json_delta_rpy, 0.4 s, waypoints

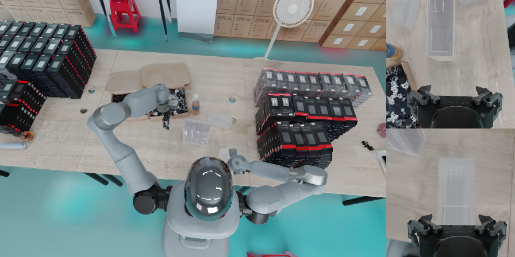R 308 -170 72, 25 3 -97, 14 -99 1, 102. L 502 218 258, -1 -13 -99, -99 15 -1, 101. Camera -124 40 1395, 47 3 -88, 8 -100 1

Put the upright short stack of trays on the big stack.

{"right": {"position": {"x": 0.2, "y": 0.1, "z": 0.2}}, "left": {"position": {"x": -4.3, "y": 46.9, "z": -0.4}, "rotation": {"roll": 0.0, "pitch": 0.1, "yaw": 0.3}}}
